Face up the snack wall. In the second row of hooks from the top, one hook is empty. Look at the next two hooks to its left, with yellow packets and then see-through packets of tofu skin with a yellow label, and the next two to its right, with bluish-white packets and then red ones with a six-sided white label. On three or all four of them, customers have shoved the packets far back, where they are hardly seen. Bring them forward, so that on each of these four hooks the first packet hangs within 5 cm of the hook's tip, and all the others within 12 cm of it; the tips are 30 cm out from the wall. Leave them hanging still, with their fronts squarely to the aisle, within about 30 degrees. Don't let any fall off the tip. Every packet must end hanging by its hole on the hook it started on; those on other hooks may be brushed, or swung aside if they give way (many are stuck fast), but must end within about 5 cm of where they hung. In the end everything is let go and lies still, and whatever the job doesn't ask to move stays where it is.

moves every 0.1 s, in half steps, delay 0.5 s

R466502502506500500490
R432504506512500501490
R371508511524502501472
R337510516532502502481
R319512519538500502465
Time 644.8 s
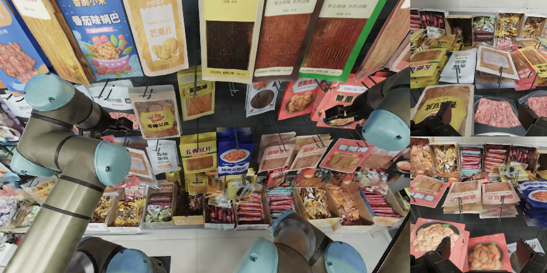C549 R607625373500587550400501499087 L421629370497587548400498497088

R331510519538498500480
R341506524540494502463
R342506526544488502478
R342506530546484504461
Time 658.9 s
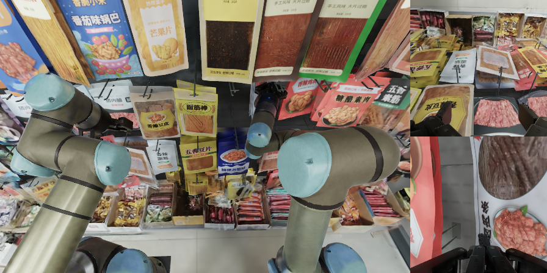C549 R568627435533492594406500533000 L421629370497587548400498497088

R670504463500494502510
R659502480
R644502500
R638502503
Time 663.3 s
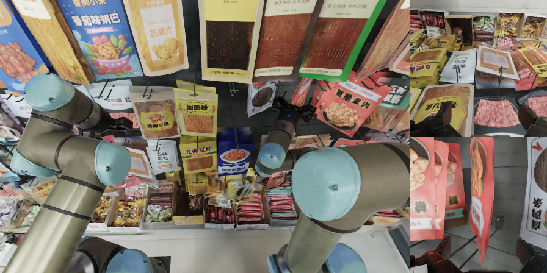C549 R587627413549489587413501549088 L421629370497587548400498497088

hold
hold
hold
hold
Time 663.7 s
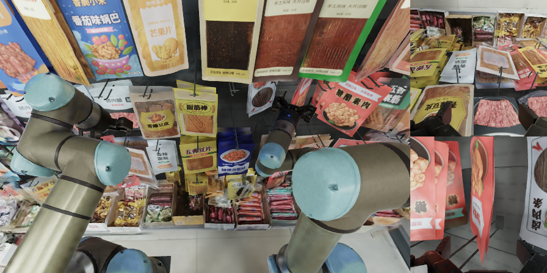C549 R587627413549489586413501549088 L421629370497587548400498497088

hold
hold
hold
hold
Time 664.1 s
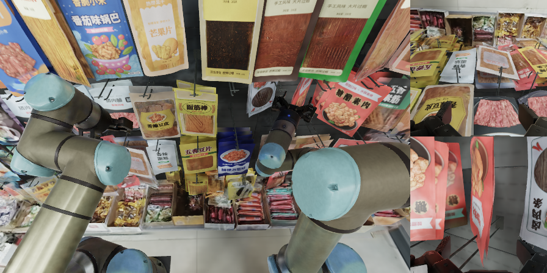C549 R587627413549489586413501549088 L421629370497587548400498497088

hold
hold
hold
hold
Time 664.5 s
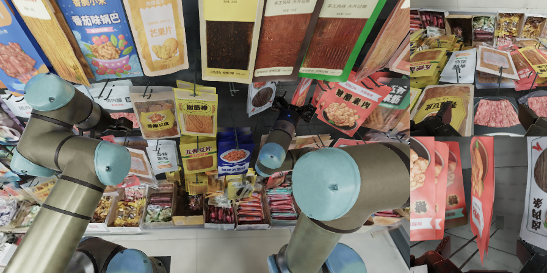C549 R587627413549489586413501549088 L421629370497587548400498497088

hold
hold
hold
hold
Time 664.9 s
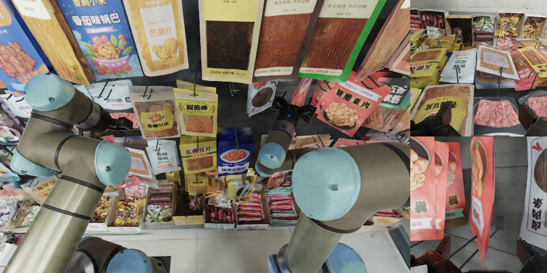C549 R587627413549489586413501549088 L421629370497587548400498497088

hold
hold
hold
hold
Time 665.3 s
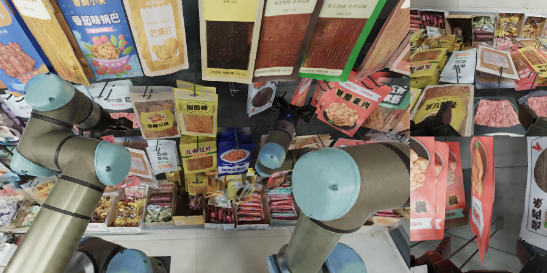C549 R587627413549489586413501549088 L421629370497587548400498497088

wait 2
R504500532
R511500563500504502500
R517500595500506502500
R521500601500508502500
R523500597500508500500
R524500585500506500500
R519500551500506500491
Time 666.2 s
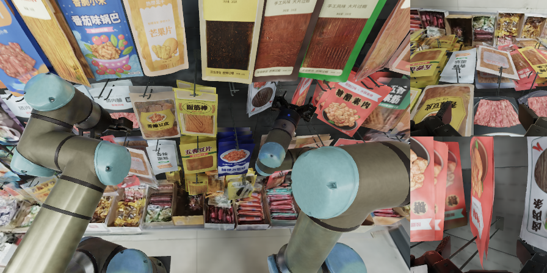C549 R587628416549489586413501550088 L421629370497587548400498497088

R517500527500506500491
R512498501500508500471
R508496492500506500479
R507496484500506500460
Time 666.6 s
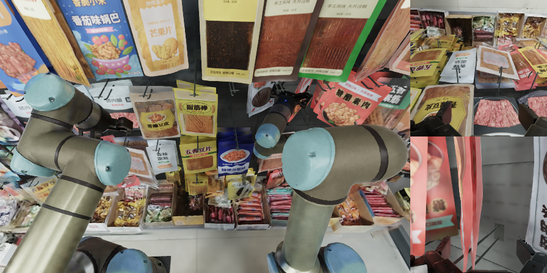C549 R591628433553490584416500554088 L421629370497587548400498497088

R507496482502506500475
R509496476502508500460
R509496472502510500471
R509496474500508500464
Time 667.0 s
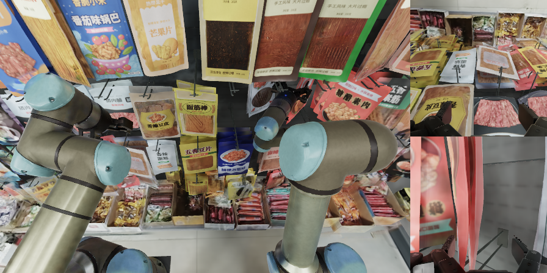C549 R594628438557490582418500557070 L421629370497587548400498497088

R507496478500506500478
R503496488500502500487
R502498494500502500488
R500498498500500500488
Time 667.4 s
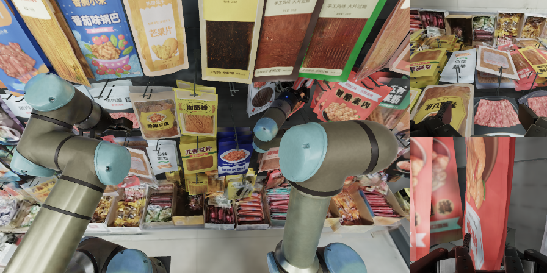C549 R596628434561490579421500561030 L421629370497587548400498497088

R500498498500500500489
hold
hold
hold
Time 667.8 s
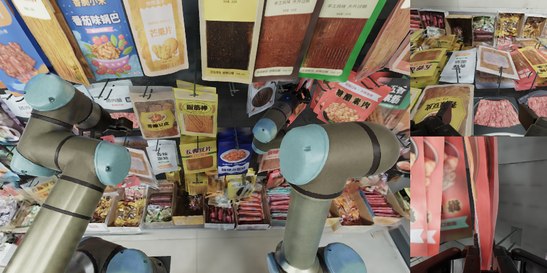C549 R597627431563490577423500564012 L421629370497587548400498497088

hold
R498494496502500500514
R496492492504500502500
R495494476508500506500
R492498464508500508494
R491500445510500509489
R491498435508500508490
R494498424508502508500
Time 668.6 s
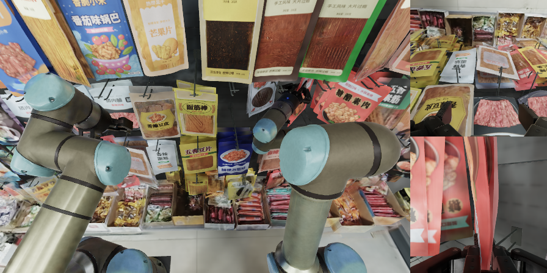C549 R597627431563490577423500564016 L421629370497587548400498497088

R494496420506500506500
R494498420
R496498422
R496500432
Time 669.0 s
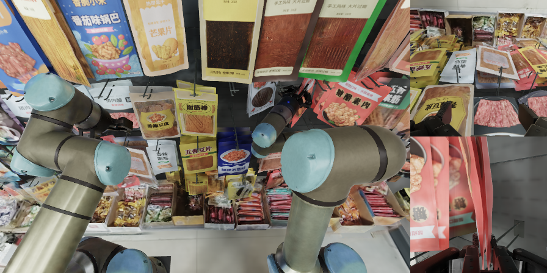C549 R596626424564489576423493564015 L421629370497587548400498497088

R497500442
R496500468
R497500486
R498500500
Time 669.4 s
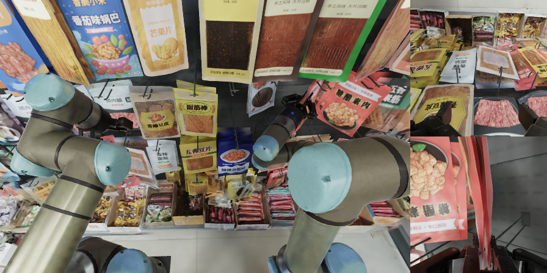C549 R595626409565489575424488564015 L421629370497587548400498497088

hold
hold
hold
hold
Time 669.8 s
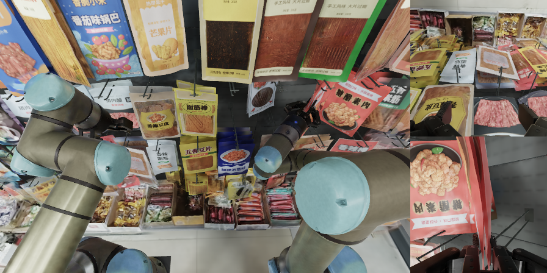C549 R595626400565489575424488564015 L421629370497587548400498497088

R492502500492498494512
R486502497485496485512
R474502499485490485529
R468500504491488489518
R459500516496486496533
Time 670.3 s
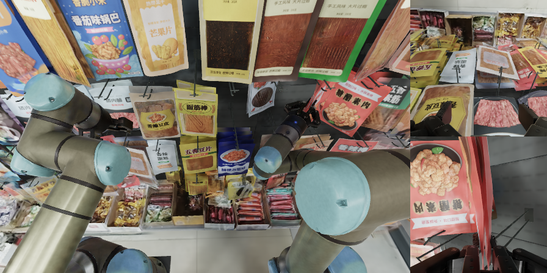C549 R594626400565489575424488564015 L421629370497587548400498497088

R455500526498488498521
R462500530500488500516
R470500529502490500505
R481500525500492500500
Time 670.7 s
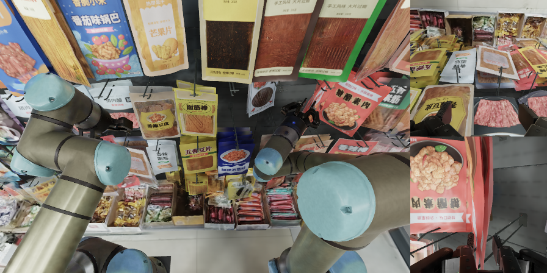C549 R592626399561490579421498561034 L421629370497587548400498497088

R485500523500494500500
R481500511500494500500
R476498501502492500500
R474498467500488500500
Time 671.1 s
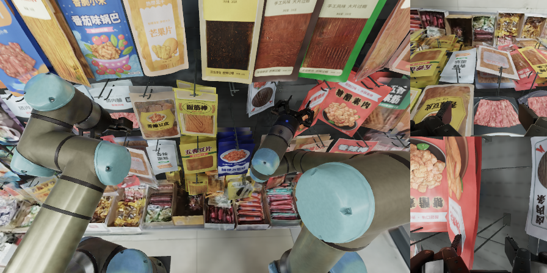C549 R584626404555490583416500555061 L421629370497587548400498497088

R475500441500486500500
R539502434496480502480 L532498508506508500500
R601506449494476504480 L561494517514516499500
R652506468492476506460 L622490532528532495500
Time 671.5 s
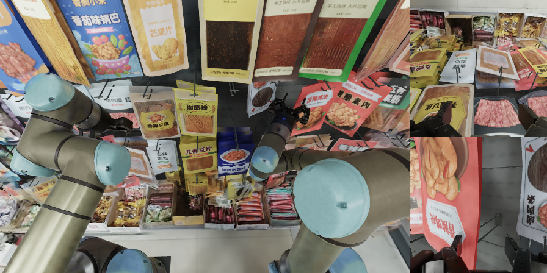C549 R580626407550490586414500551061 L421629370497587548400498497088

R643502483494478504474 L658488540536540494500
R594498493498488502479 L619492528526530495500
R598500495498488500476 L615494524526526493500
R616502496498488502482 L633494529531528490500
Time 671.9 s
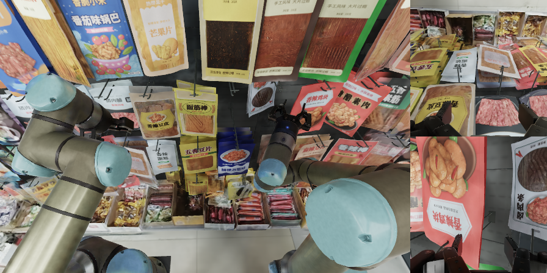C549 R582626398542492591409500542052 L424629371499586550400498500088

R661500486498490502483 L677498529543536486500
R657500482500492500500 L665502525543532486500
R629498487 L659508518543528484500
R607498492502498498500 L661510520543526480500
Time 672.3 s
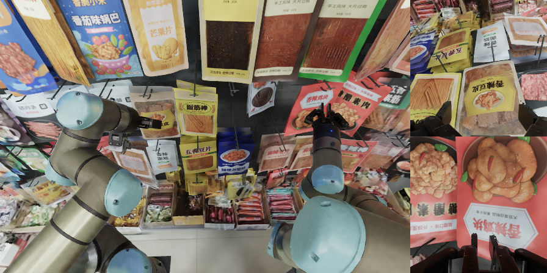C549 R605627395530495595405500530018 L447627377513576564402500520088

R559498525 L661510522543520478500
R537500554 L659510524541514478500
R525500557 L663506532541508478500
R538500536 L666504539543506476500
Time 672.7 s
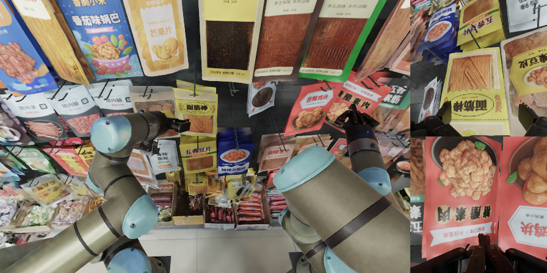C549 R631627393525496597403500525000 L475626382533556577408500539088

R543500520 L656502548541504478500
R539498520 L641502553535504480500
R533498522 L608502572525502485500
R527500523 L584502586516500491500
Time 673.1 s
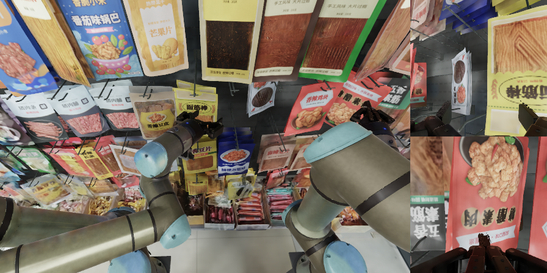C549 R642627398524495597403500524000 L505627386548527583413501550088

R521500525 L560500611510498495500
R519500525 L554500623508498496500
R515498529 L538500610506498496500
R515500529 L528500584
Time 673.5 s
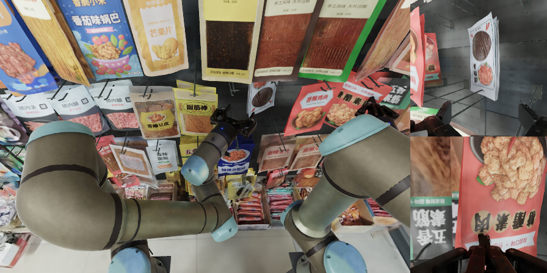C549 R649627402524495597403500524000 L533627395552499585415500552088

R509500518 L512502543
R508500506 L505502520
R502500462 L500502502
R500500422
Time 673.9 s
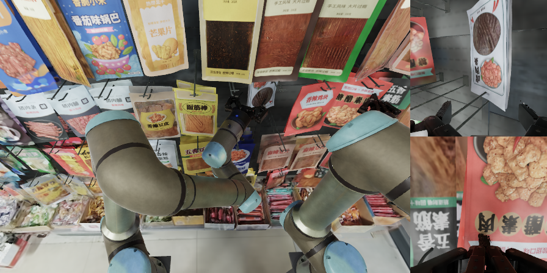C549 R653627407524495597403500524000 L544627415552491585414500552088

R498500416500500500514
R497498444500500500511
R496498466500502500536
R496500470500504502525
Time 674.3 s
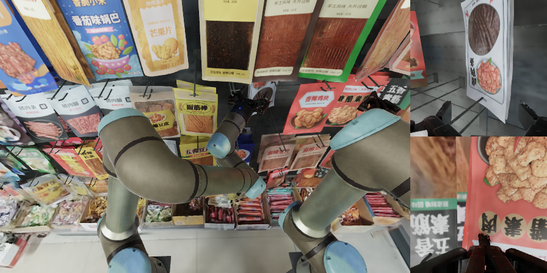C549 R655627409524495597403500524000 L547627423551490585414500551088

R497502474498504502540
R499502478498504502538
R499500484498504500539
R499500490500502500527
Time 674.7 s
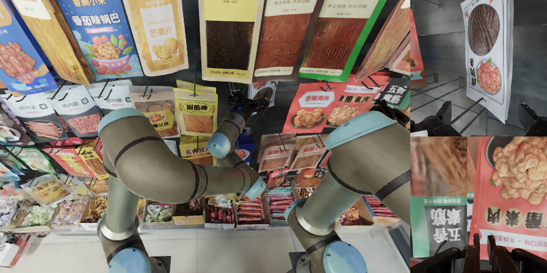C549 R654627397524495597403500524013 L547627423551490585414500551088

R500500496500502500515
hold
hold
hold
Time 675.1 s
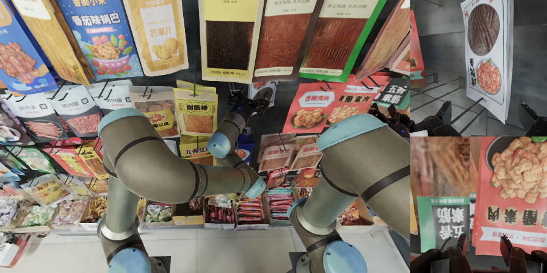C549 R654627393526497596404499526055 L547627423551490585414500551088

hold
L502498530
L507498562500502498500
L511498597500504498500
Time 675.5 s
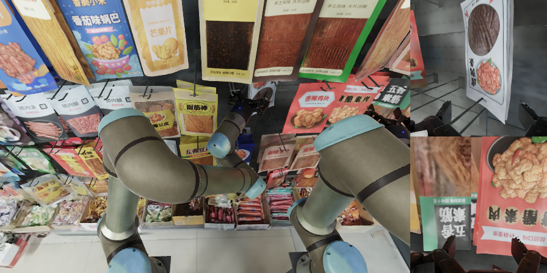C549 R654627392527497596404499527076 L547627423551490585414500551088

L516500609500506500500
L519498605500506500500
L521500591500506500500
L519500559500506500493
L518502535500508500493
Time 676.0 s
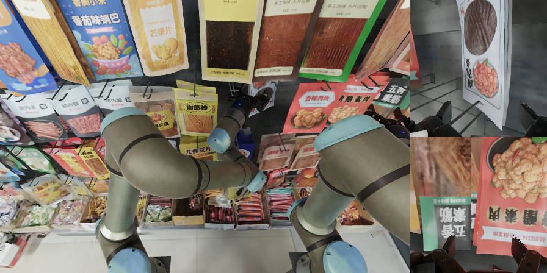C549 R654627392527497596404499527076 L548627432552489585415500552088

L516500509500508500472
L512500499500508500479
L511498491500508500460
L509498488500510500473
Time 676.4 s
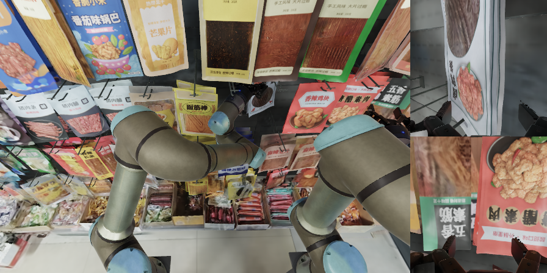C549 R654627392528497596404499528076 L551627448555489583417500555087

L511498485500510500460
L511496481500510500469
L511496479500508500463
L507496482500506500477
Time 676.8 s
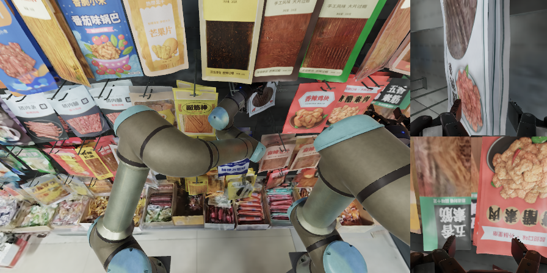C549 R654627392528497596404499528076 L554627451559490580420500559062

L503496488500504500481
L502496492500502500482
L500496496500500500483
L500496498502500500483
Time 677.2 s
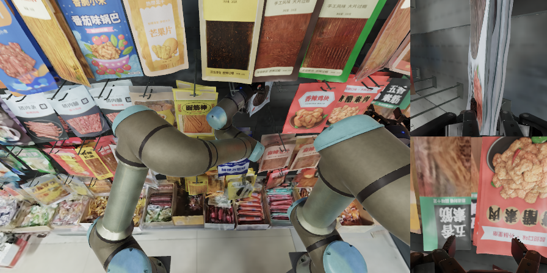C549 R654627392528497596404499528076 L556627448564490576424500564021

L500496498
L500496498
L500500500
hold
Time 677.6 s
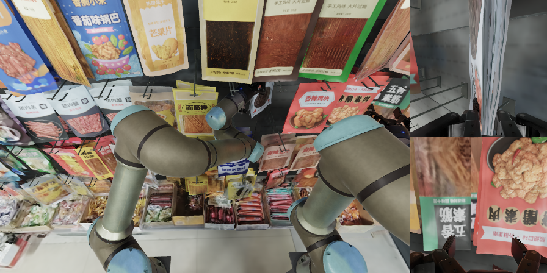C549 R654627392528497596404499528076 L557627446566490575425500566017

L500500496500502500514
L500500494502502502500
L499500480504502504500
L498498468506500506496
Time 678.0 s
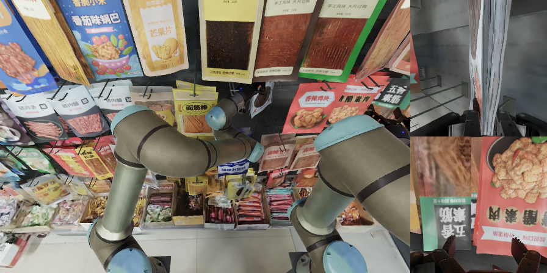C549 R654627392528497596404499528076 L557627446566490575425500566017

L497498448506500508489
L495496438506500508490
L496496426506502506500
L496496424506500506500
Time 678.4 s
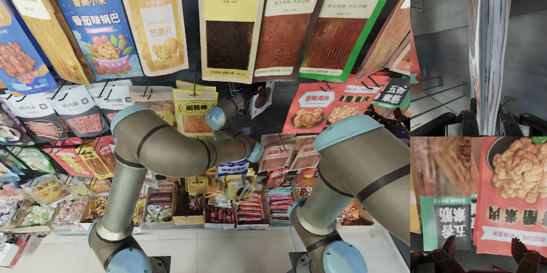C549 R654627392528497596404499528076 L557627445566489574426499567027

L498496418506500504500
L498496416504500504500
L498496416
L496496416
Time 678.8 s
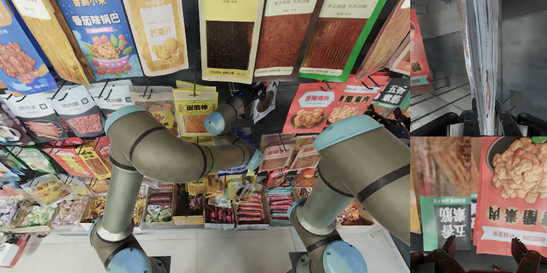C549 R654627392528497596404499528076 L556626436567490574426493567020

L498496420
L498498422
L499498436
L499498444
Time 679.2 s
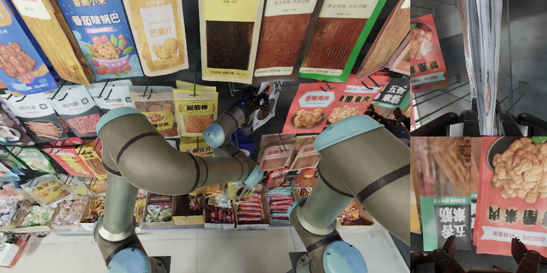C549 R654627392528497596404499528076 L556626422567490573426489566020

L500498468
L499500484
hold
hold
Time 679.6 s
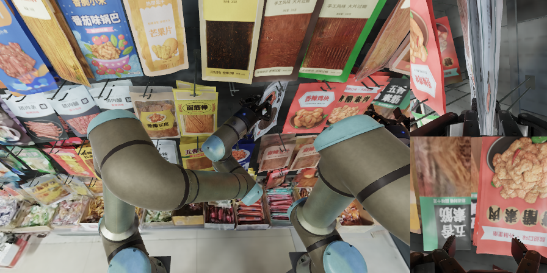C549 R654627392528497596404499528076 L555625407567490573426489566020

hold
hold
hold
hold
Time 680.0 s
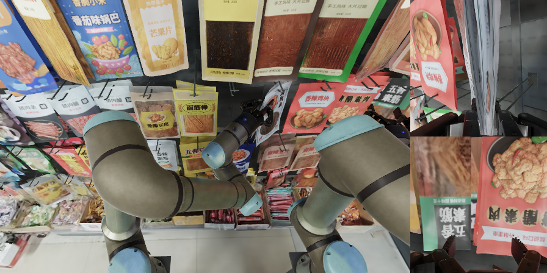C549 R654627392528497596404499528076 L555625402567490573426489566020

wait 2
L494500494496502496507
L487500487491504489507
L477500487489506487519
L470500492489504489513
L463500512494504494535
L461498524498502498523
L466498534500502500522
L474500533500502500509
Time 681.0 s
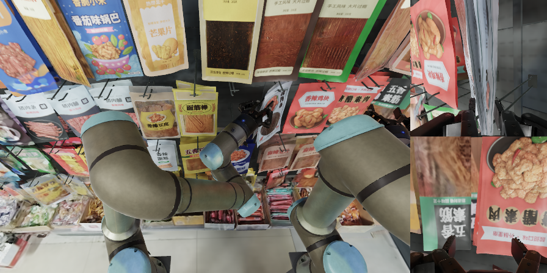C549 R654627392528497596404499528076 L554625400568490572427494568027

L482498535
L484500535
L488500529
L487502523
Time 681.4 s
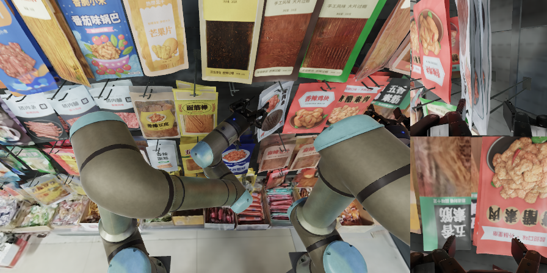C549 R654627392528497596404499528076 L547625403570490571429498570062

L482502495500502500500
L475500471
L467500432500502500507
L469500412500502500507
